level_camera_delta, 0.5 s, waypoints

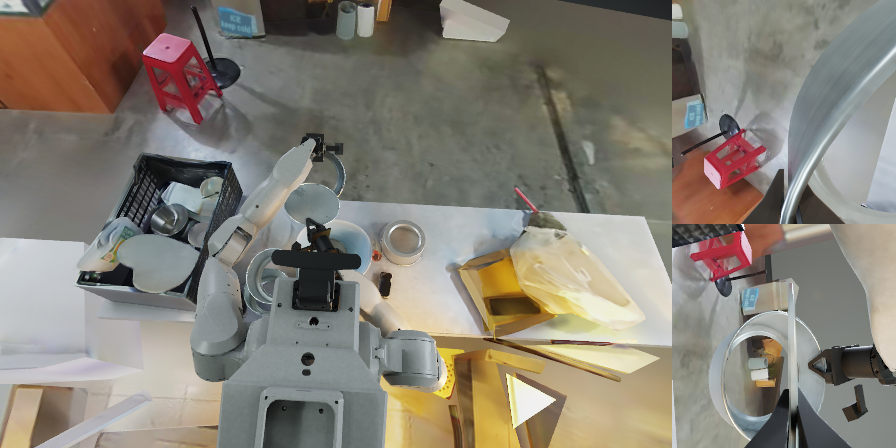R -84 1107 609, -47 8 88, 14 -98 16, 3. L -66 1102 930, 3 78 62, -3 62 -78, 4. Camera 1467, 1 88 48, 100 -1 0

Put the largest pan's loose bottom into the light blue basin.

R577531459491459492497 L412541501470536514496
